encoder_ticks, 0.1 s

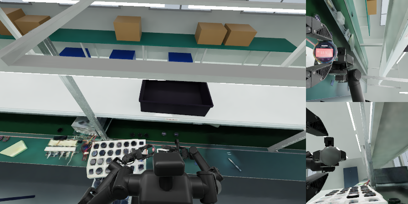R joints -13 -33 31 -79 -100 68 45, 304 11 172, 2 96 27, -13 27 -95, 80. L joints 33 45 -7 -125 25 -8 -36, 295 70 195, 42 -90 -10, -91 -42 0, 56. Camera -75 75 1310, 63 1 -78, 5 -100 2
1897,1677,2405,1146,910,2819,2565,80,2426,2556,1967,630,2332,1959,1641,56

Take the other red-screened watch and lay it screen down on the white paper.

1900,1679,2403,1144,909,2821,2564,81,2426,2558,1967,629,2333,1961,1642,42
